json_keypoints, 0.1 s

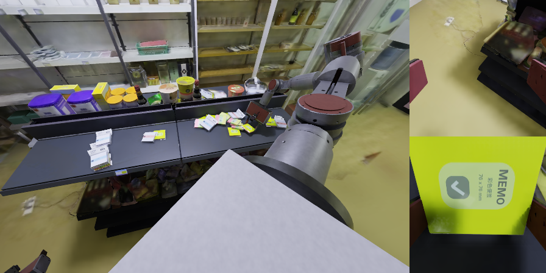R 258 -792 28, 6 28 -96, 98 -18 0, 76. L 560 433 -93, 75 3 -66, 3 -100 -1, 84. Base. Head -49 49. Camera 38 -43 700, 44 -51 -74, -75 -67 2
{"right": {"points": [251.7, -826.0, 142.5, 211.3, -783.5, 27.3, 305.7, -800.8, 27.8]}, "left": {"points": [469.7, 429.2, -13.9, 561.9, 381.0, -93.1, 558.5, 484.9, -92.0]}, "base": [0.0, 0.0, 0.000], "head": [-0.849, 0.849]}

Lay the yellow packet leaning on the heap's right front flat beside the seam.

{"right": {"points": [252.1, -827.2, 152.0, 217.7, -785.8, 36.8, 300.0, -800.9, 37.2]}, "left": {"points": [469.8, 428.9, -13.8, 562.1, 380.8, -93.0, 558.6, 484.8, -91.9]}, "base": [0.0, 0.1, 0.000]}
